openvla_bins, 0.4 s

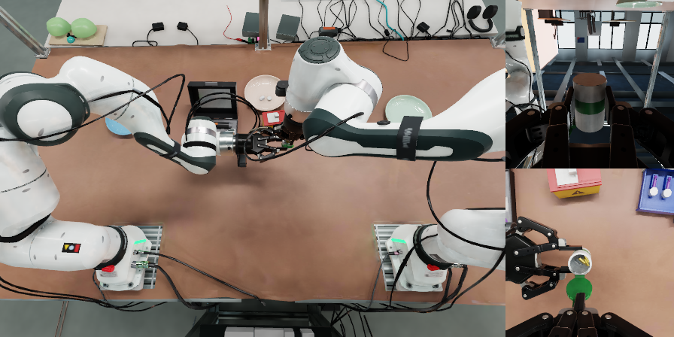R 123 -87 732, 2 33 94, 100 0 -3, 0. L 111 -87 829, 100 0 -1, 1 -94 34, 34. Camera 940, -3 -32 -95

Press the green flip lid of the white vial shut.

128 133 128 128 128 128 0 128 128 128 128 128 128 0
